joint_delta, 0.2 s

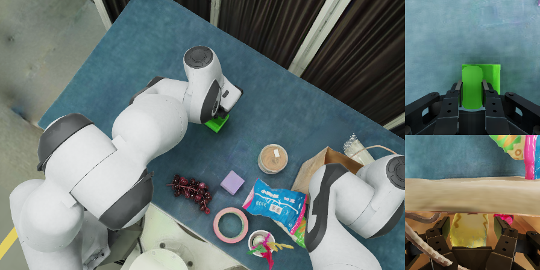R joints -11 7 8 -130 -3 138 126, 531 -288 174, 1 -3 -100, -14 99 -3, 60. L joints -31 23 21 -129 -38 147 67, 528 148 63, 0 -20 -98, -100 1 0, 23. Camera 202 -32 1377, 18 13 -98, 59 -81 0

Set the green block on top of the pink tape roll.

R500446502515516426489501 L465423543484574452435485
